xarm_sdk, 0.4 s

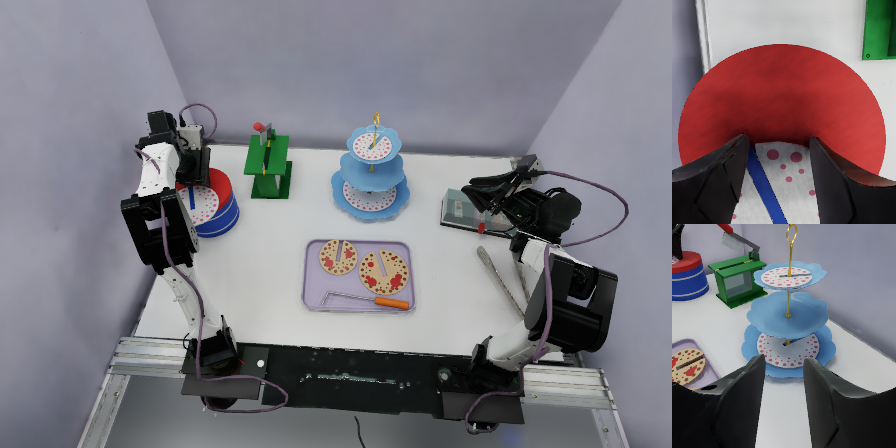R 387 -263 274, 60 79 12, 79 -61 0, 31. L 456 463 148, 55 0 -84, 0 -100 0, 50. Camera -194 35 921, 56 3 -83, 6 -100 1
right.set_servo_cartesian([387.1, -263.0, 274.0, -2.2, -83.0, -125.3])
right.set_gripper_position(286)
left.set_servo_cartesian([455.7, 462.7, 147.6, 179.8, -33.1, 0.3])
left.set_gripper_position(459)

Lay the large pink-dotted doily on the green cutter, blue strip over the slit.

right.set_servo_cartesian([387.0, -262.8, 274.0, -2.1, -83.0, -125.4])
right.set_gripper_position(289)
left.set_servo_cartesian([472.5, 471.7, 202.3, 190.1, -35.6, -4.7])
left.set_gripper_position(458)
